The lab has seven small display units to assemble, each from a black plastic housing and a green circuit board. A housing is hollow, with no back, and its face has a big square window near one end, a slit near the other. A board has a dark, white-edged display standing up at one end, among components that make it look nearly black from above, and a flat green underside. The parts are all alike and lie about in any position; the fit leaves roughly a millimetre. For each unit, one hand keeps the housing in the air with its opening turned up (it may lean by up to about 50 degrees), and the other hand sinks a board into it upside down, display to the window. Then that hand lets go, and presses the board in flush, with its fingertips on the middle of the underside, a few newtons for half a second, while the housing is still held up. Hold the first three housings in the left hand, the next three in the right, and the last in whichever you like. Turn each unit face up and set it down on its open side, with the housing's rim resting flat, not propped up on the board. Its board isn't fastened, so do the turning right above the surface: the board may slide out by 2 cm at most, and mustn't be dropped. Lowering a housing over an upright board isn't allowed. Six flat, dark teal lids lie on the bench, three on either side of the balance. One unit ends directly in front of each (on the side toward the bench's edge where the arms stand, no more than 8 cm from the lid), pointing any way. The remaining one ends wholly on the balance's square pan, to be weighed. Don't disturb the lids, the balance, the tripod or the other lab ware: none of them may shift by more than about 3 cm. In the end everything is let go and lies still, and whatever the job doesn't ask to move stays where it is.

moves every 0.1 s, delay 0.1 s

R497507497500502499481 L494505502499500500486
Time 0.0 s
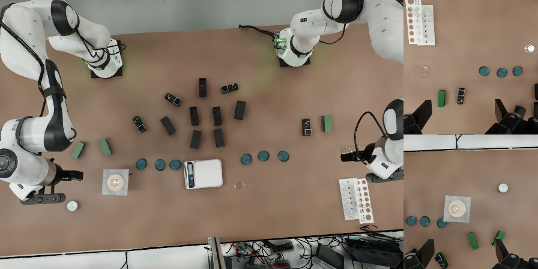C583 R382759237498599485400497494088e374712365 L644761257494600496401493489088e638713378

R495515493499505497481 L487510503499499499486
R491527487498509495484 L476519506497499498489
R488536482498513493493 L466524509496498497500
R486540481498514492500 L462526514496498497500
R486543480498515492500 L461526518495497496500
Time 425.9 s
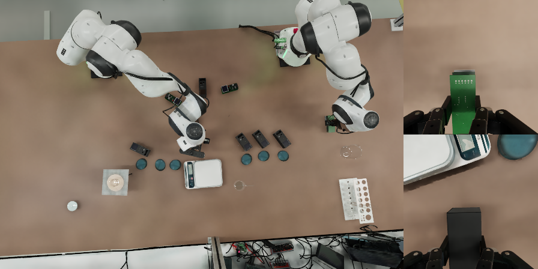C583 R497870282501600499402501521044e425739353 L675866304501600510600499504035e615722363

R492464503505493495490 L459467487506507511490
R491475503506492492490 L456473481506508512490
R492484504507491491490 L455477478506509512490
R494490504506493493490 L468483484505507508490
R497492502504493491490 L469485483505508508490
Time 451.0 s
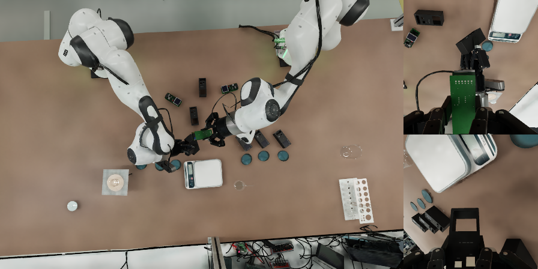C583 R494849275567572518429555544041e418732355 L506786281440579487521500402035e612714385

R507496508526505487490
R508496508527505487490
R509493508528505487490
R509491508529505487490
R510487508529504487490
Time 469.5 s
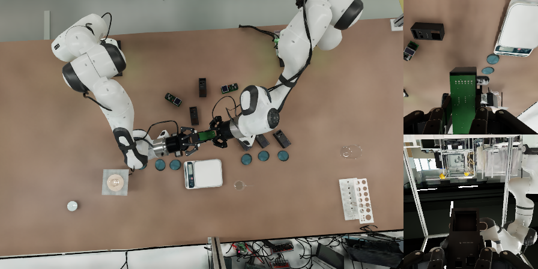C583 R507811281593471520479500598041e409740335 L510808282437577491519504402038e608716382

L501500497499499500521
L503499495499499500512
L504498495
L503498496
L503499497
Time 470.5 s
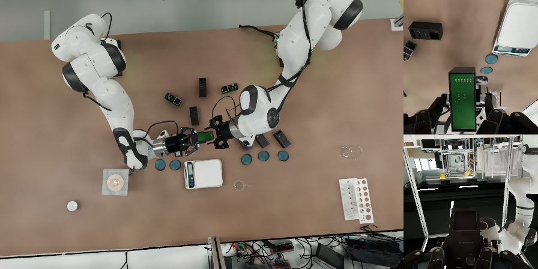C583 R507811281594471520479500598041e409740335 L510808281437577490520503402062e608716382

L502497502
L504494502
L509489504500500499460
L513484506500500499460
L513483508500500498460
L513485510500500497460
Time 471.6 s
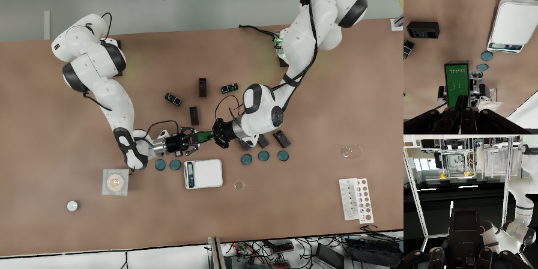C583 R508811281593471520479500598041e409740335 L512803279437577487520500402002e611714384

L507502513503500498500
L506501512
L504499509
L502499505
L501499502
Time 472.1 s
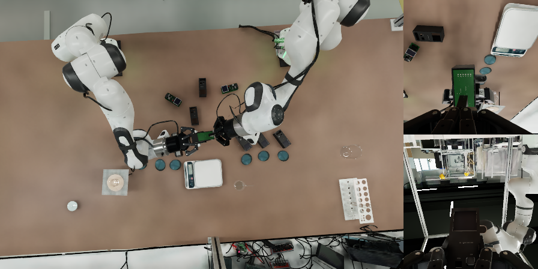C583 R508812281593471520479500598041e409740335 L514803282439578489520502402000e613714384

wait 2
L499501498
L499501498
L499501498
L499501498
L499501498
L499501498
L499501498
L499501498
L499501498
L499501498
L499501498
L499501498
L499500498
L499500498
L499499498
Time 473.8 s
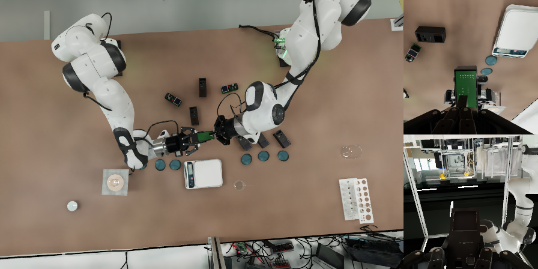C583 R508812281593471520479500598041e409740335 L514803283439578490520503402000e613714385

L499499498
L499499498
L499499498
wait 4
L499502500
L497503500
L494507499
L491510498
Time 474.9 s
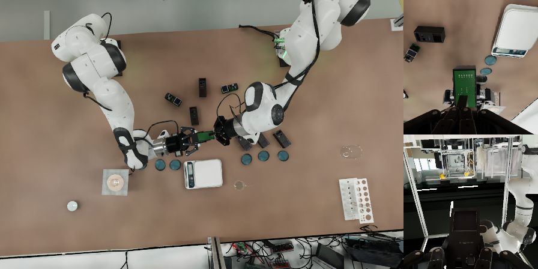C583 R508812281593471520479500598041e409740335 L514804283439579489520502402000e613714384

L489511498
L487511499
L487510499
L487508499
L488507499
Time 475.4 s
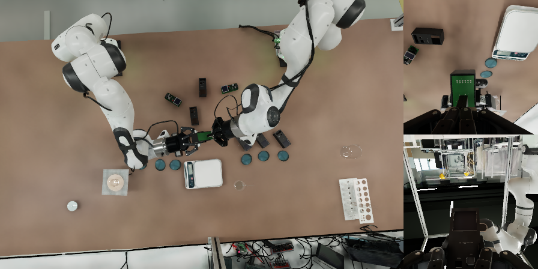C583 R508812281593471520479500598041e409740335 L512808282440580490520503402000e609715383

L488506499
L489505499
L489505499
L490504499
L491504500
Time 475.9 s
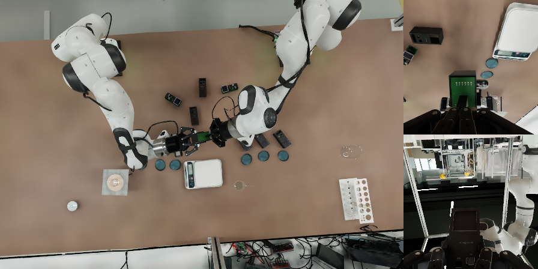C583 R507812281594471520479500598041e409740335 L510810281440580490520503402000e607716382

R501498501 L491503500
R501498502 L492503501
R502497502 L492503501
R502497502 L492503501
R502497502 L492503501
R502497502 L493503501
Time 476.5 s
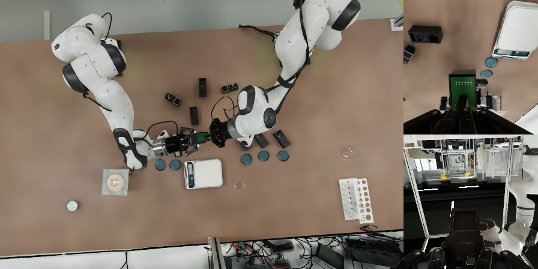C583 R507812281594471520479500598041e409740335 L509810281440579490520503402000e606716382

R502497502 L494503502
R502497502 L494503502
R502497502 L494503502
R502497502 L494503502
R502497502 L494503502
R502497502 L494503502
R502497502 L494503502
R502497502 L494503502
R502497502 L494503502
R502497502 L494503502
R502498502 L494503502
R502498502 L494503502
R502497502 L497499502
R502497502 L501495503
R502498502 L509484504500500501540
R502498502 L518474506500500501540
R501499502500499501490 L528473504503498503540
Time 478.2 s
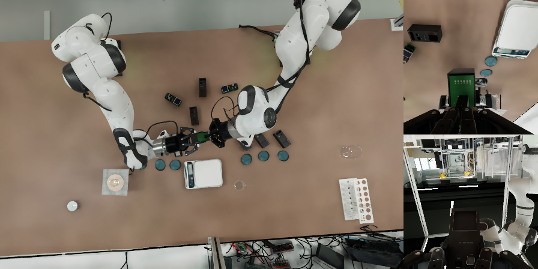C583 R507811281593470520479500598041e409740335 L509809281439579489520502402007e607716382

R497502500500499502490 L537474504507497505540
R488505506500494504490 L545486500514495508540
R480506511499489506490 L547498499519494511539
R470505518499483508490 L545506498522492514531
R463503520498478509490 L541510497523492516522
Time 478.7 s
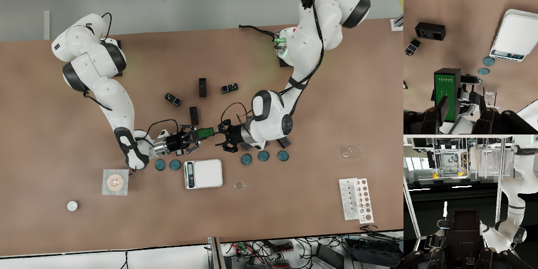C583 R507810286592472528471502596041e409739335 L521803277434575494525514404051e613715382

R460502522498476510490 L537511496523492516513
R459502522497475509490 L535511494522492516500
R461504522496474509490 L533510494522492516500
R462505522495474508490 L531509494522492516500
R463507520495473507490 L529506495521492517500
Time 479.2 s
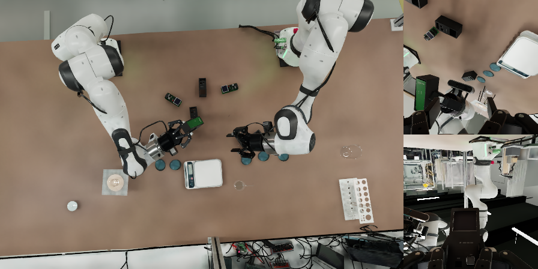C583 R494809297581481556444504582041e407739334 L535808274421562505530545416069e614716375

R464510518494473506490 L529504495521492517500
R464513515494473506490 L528501497522491517500
R465516512493473505490 L528500499522491517500
R465517510492473504490 L527497501523490517500
R465518509491473503490 L527496503523490517500
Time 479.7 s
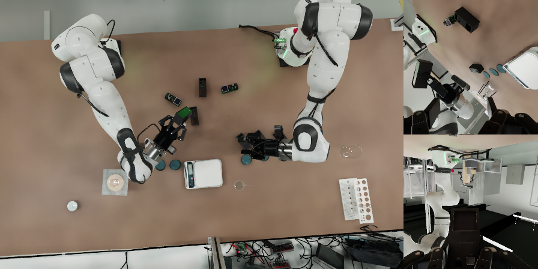C583 R483808307558491581420507559041e407741333 L546811271411544509527570434069e615720367

R466518507491473502490e507527482 L528494506524489517500
R467518506491472501490e508528483 L529492508524489517500
R468518505491472500490 L530490510524489517500
R469518503491472500490 L530489511524488517500
R469519500491473499490 L530488511524488517500
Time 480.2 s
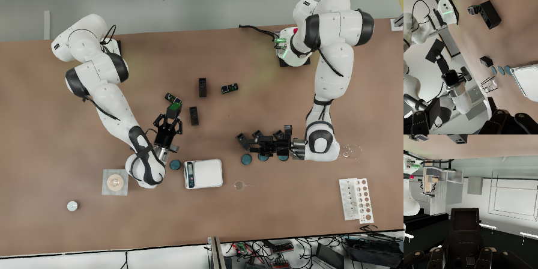C583 R473810313529502596405512528041e410746330 L557812271403525506520589459069e617723362

R469519499491473499490 L531487512524488516500e521496500
R471519497491472499490 L531486512524488516500e522495502
R472519497491472499490 L531485512524488517500
R474519495491472498490 L525484512521489515500
R474520494491472498490 L519484512517490513500
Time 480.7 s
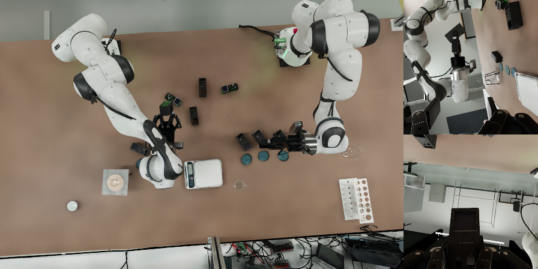C583 R463813316496514599401515494041e415751330 L569812273401510497510599487069e622723359

R475519492492472498490 L510484511512493510500
R475519491493472498490 L504483510508496508500
R476519490493472498490 L500481509505497507500
R477519489494472498490 L499481507503498506500
R478518488494472498490 L499481507503498506500
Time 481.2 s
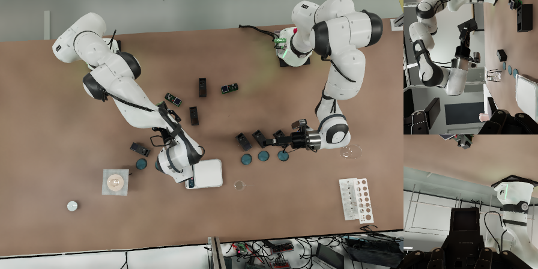C583 R456818317464526590410517459041e421754333 L573813274400505492505600498069e624723359

R479518487495472498490 L499482507502498506500
R481520486495473497490 L500485507502498505500
R482521485495473496490 L500489505501499503500
R482520485495473496490 L501494503
R481519486496473496490 L500498501
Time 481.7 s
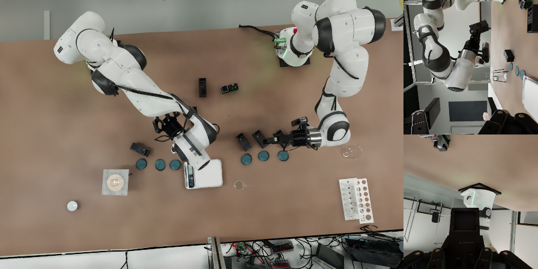C583 R450823314436533570431516429041e427754339 L573808276400500490500600500069e626722361

R480517487496473496490
R480515488497473496490 L499504499
R479513488498472496490e493470520 L499504499
R479513488498472496490e489468520 L500504498
R479513487499472495490 L500504498
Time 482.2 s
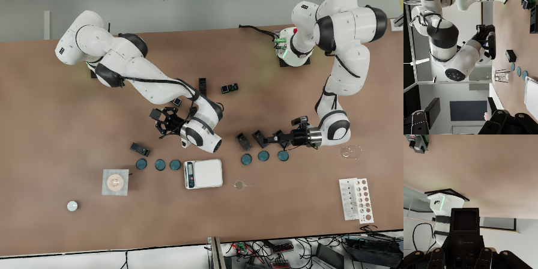C583 R447829310418539542460514409041e429749347 L573807277400499490499600500069e626721362

R479513487499472495490 L500504498
R480513486500472495490 L500504498
R481513487500471496490 L500504498
R482513487501471496490 L500504498
R483513486501471496490 L500503498
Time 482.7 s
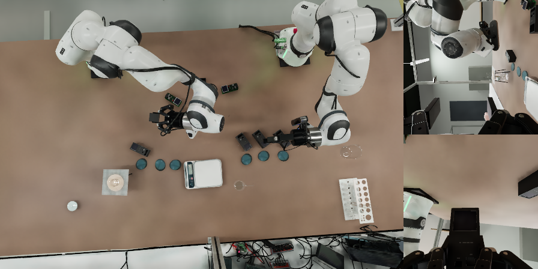C583 R445835306412545512494514401041e426740353 L573807277400499490499600500069e626721362

R484513486501471495490 L500502498
R485513486501471495490 L500501498
R486512486502471495490 L500500498
R487511486502471495490
R488511487502471495490
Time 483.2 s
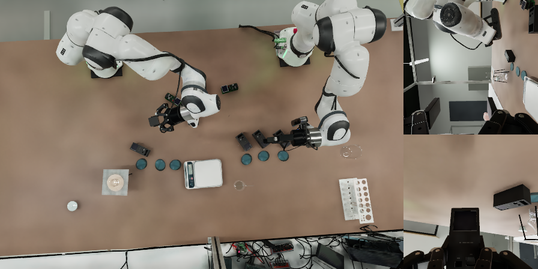C583 R444840301416550481529513405041e421732360 L573808276400500490500600500069e626721361

R489511487501471495490
R491511488501470496490
R492511489501470496490
R494511490501470496490
R495511491501470496490
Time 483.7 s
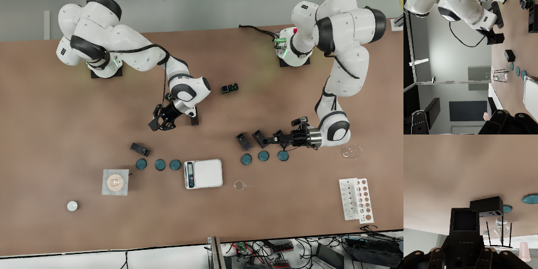C583 R445845297431555453561510421041e414724365 L573808276400500490500600500069e626721361

R497510491501471496490
R497510492500471496490
R498510492499472496490
R497510492498472496490
R497511492498473497490
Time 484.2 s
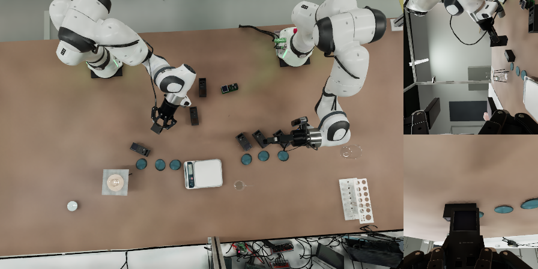C583 R448849293455557431586505449041e407719369 L573808276400500490500600500069e626721361

R498512493497473497490
R498513493499476497490
R498514494501479497490
R495515495505486497490
R494514495508492497490
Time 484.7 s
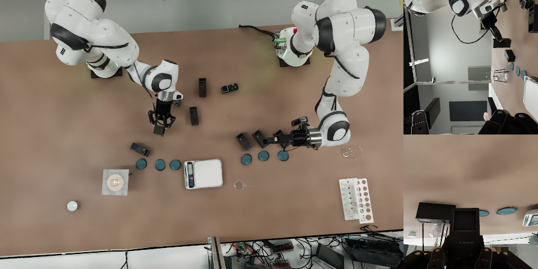C583 R450854290481555419598501478041e403717370 L573808276400500490500600500069e626721361

R493513496509496498490
R494509496507498498490
R494508496507498499490
R495509496508498500490
R495510495509498500490
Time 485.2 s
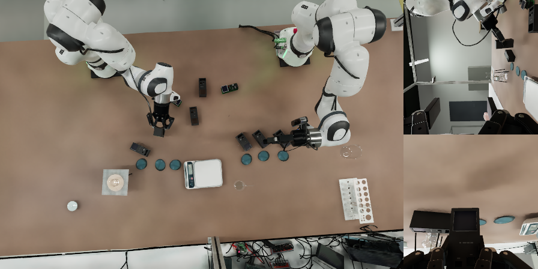C583 R450858289486561422598499482041e401717368 L573808276400500490500600500069e626721361

R495510494509498500490
R495507494507499500490
R496505495505499500490
R496504497504499501490
R497504498503499501490
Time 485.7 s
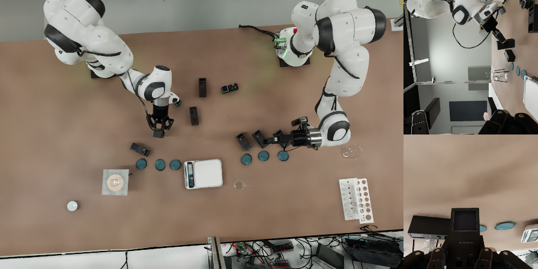C583 R449859289488566426598499483041e400717367 L573808276400500490500600500069e626721361

R496504498503499501490
R496503498503499501490
R496503497
R497502498
R499501499
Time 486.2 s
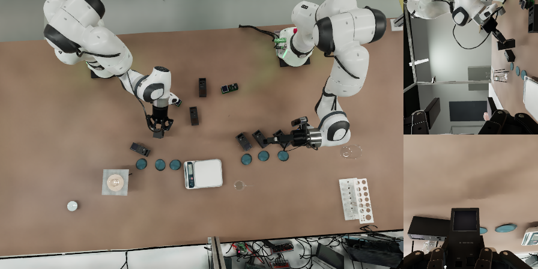C583 R448860288488568427599500484041e400717366 L573808276400500490500600500069e626721361

hold
hold
hold
R500505498505500499490
R500510497510500498490
R498514494514501498490
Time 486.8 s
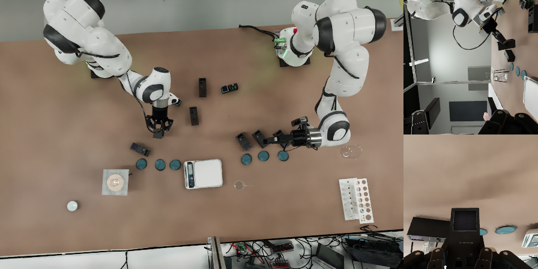C583 R449861288489570429599500484041e400717366 L573808276400500491500600500069e626721361

R497516491516501498490
R497517490516501498490
R498518491517501498490
R499519493517501498490
R500518493517500497490
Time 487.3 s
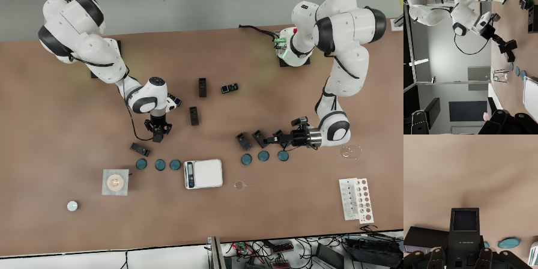C583 R448864286491583444599500484041e397717362 L573808276400500491500600500069e626721361

R500517493518500497490
R500517493518500498490
R499516493519500498490
R501515495519500498490
R502515497520499497490
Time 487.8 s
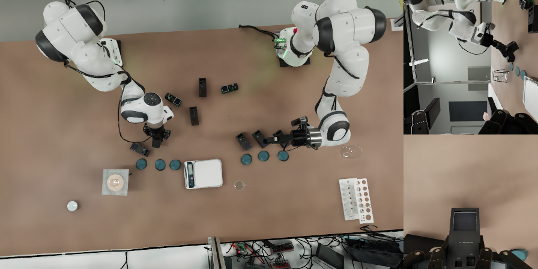C583 R447867282494593464599500483041e395719357 L573808276400500491500600500069e626721361

R502515497520499497490
R501515498521499498490
R500516499521500499490
R501516500522500499490
R503516501522499498490
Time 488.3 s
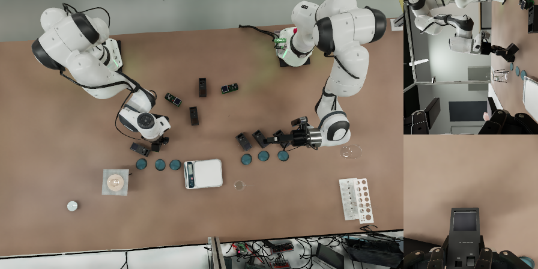C583 R446868279499599486599498483041e392721350 L573808276400500491500600500069e626721361

R504517502523499498490
R505517502524499498490
R506517503524500497490
R508516503524500497490
R508516504524500497490
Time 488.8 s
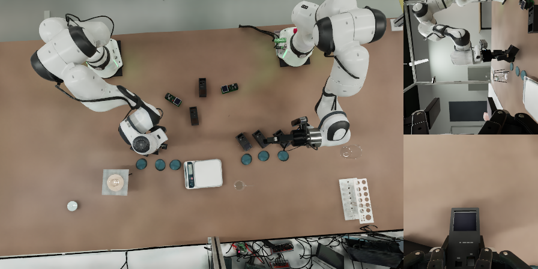C583 R444871276502600509599499483041e389726341 L573808276400500491500600500069e626721361

R509516504525500497490
R510515505524500496490
R510515505523500496490
R510515506520500497490
R510514507518500497490
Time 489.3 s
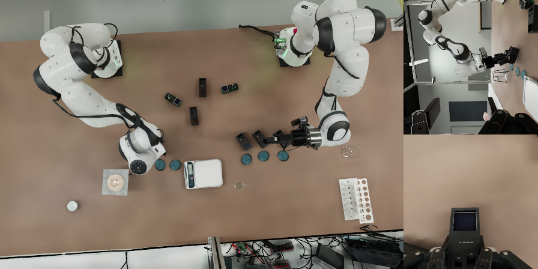C583 R444873274506595532599500483041e387734331 L573808276400500491500600500069e626721361

R510514508517500497490
R510514508516500497490
R510514509515500498490
R510513509514500498490
R510513510512500498490e496527480
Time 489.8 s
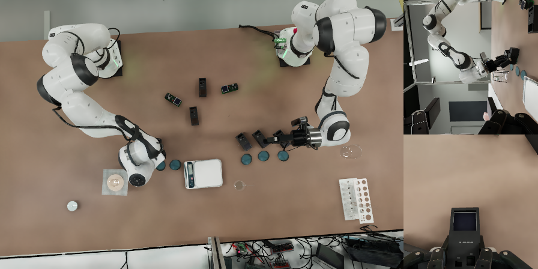C583 R444874273508589545599500483041e386741324 L573808276400500491500600500069e626721361

R510512511510500498490e496523483
R510511511508500499490
R510511511506500499490
R508510511505499500490
R507509511505499501490
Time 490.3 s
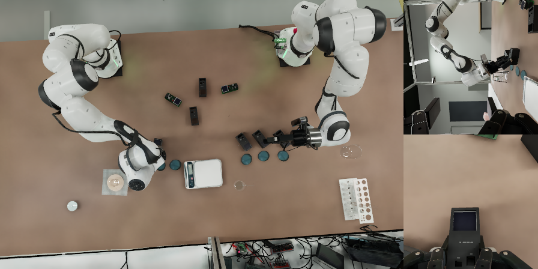C583 R445875273510586549598499483041e384744321 L573808276400500491500600500069e626721361

R505507511505499501490
R503506509504500501490
R502505508503500501490
R502505508
R502505508
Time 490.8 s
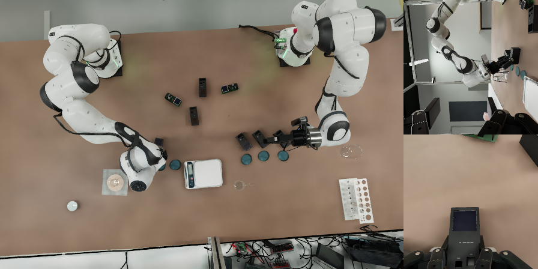C583 R446876274510585552599499483041e385746319 L573808276400500491500600500069e626721361

R502505508
R501504507
R501503506
R501502503501500501516
R500500501500500500516
R500500501500500500516
R500499499500500500510
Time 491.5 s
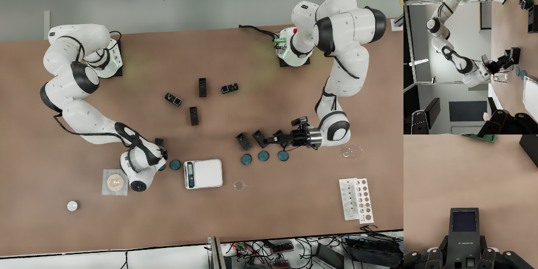C583 R446876274510585552599498483047e384747319 L573808276400500491500600500069e626721361

R497499498
R497498497
R497499497
R497499497
R496496496
R496492494
R495485490
R494478487
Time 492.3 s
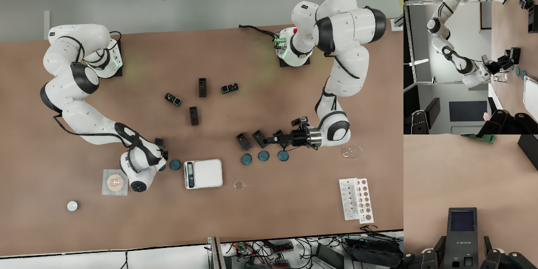C583 R447876274511585552599498483057e384747319 L573808276400500491500600500069e626721361

R494466486
R494457485
R496451490499501502513e492482511
R497446494498503503513e492476516
R503457510497509506510
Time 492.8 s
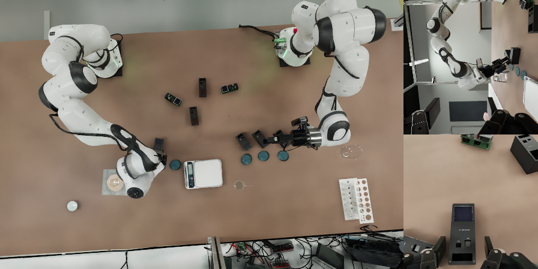C583 R446865268512584552598497482064e383745320 L573808276400500491500600500069e626721361

R507470523496513509500
R513486538496518511500
R518498547495522511500
R512501541495518509500
R510502541494519510500
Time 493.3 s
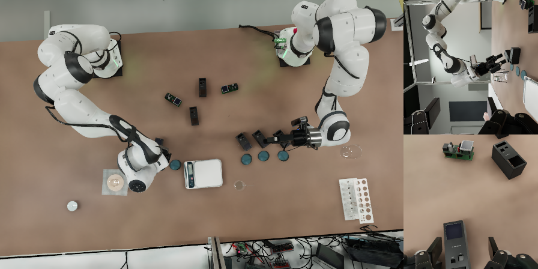C583 R453858274513587548594504466070e383738326 L573808276400500491500600500069e626721361

R509502540493522511500
R511501541492526511500
R511501543491527512500
R509499542491527512500
R507498540491527512500
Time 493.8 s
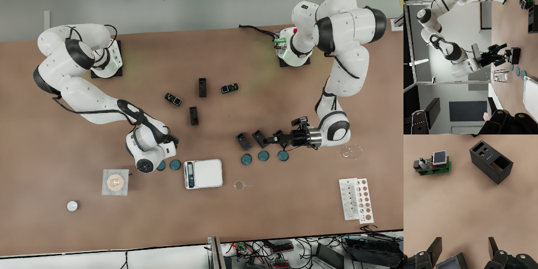C583 R461862287514591540581512443070e387731334 L573808276400500491500600500069e626721361

R504497536490528512500
R502496532490529512500
R499495529490529511500
R497494527490529510500
R494493525490529510500
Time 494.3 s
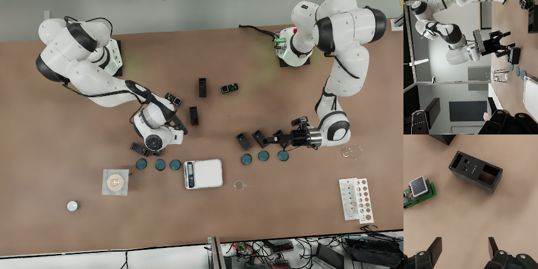C583 R468864299512595528558516420070e391724344 L573808276400500491500600500069e626721361

R492492524490529509500
R491491524490530509500
R489490524490530508500
R486489526490530508500
R484489526490529508500
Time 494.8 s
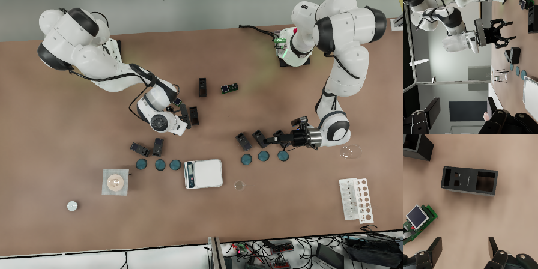C583 R471864309510598518525515404070e394720353 L573808276400500491500600500069e626721361

R482488528491529507500
R481488529491529507500
R480487531491529506500
R479487532491530506500
R478487534492529505500
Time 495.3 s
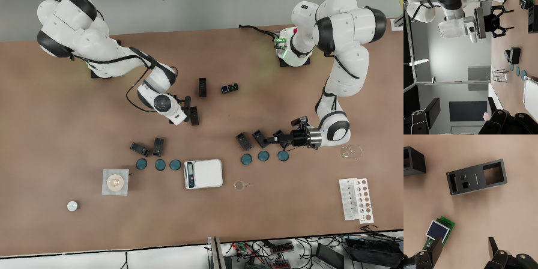C583 R470862321505599510491510401070e394716363 L573808276400500491500600500069e626721361

R479487532492527504500
R480488525493522503500
R481489520493519502500
R482490516494516501500
R484492514495514501500
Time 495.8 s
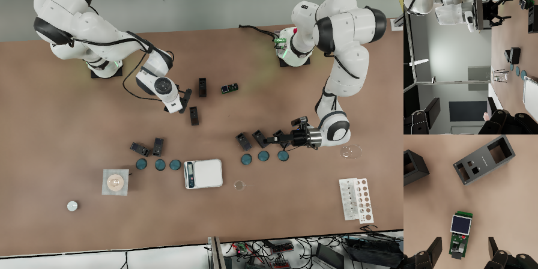C583 R467860333502600505464505407070e392713373 L573808276400500491500600500069e626721361

R485492512495512501500
R487493510495511501500
R488493507496509500500
R487493507496508500500
R487493507496508500500
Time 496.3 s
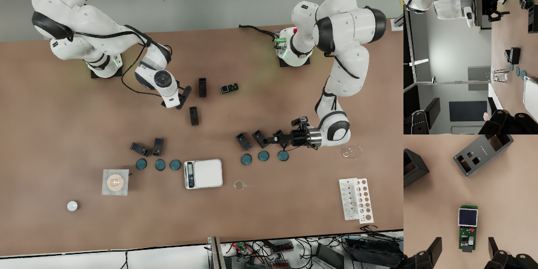C583 R466859338500600503454503411070e391712377 L573808276400500491500600500069e626721361

R487494508496509500500
R488494507496508500500
R489494504496506500500
R490494501497504499500
R490494500497504499500
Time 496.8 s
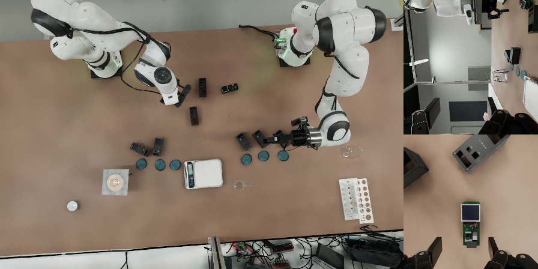C583 R465859340500600502449502414070e390712379 L573808276400500491500600500069e626721361

R490495499497503499500
R490495499497503499500
R491495499497503499500
R494496500498502499500
R497497500
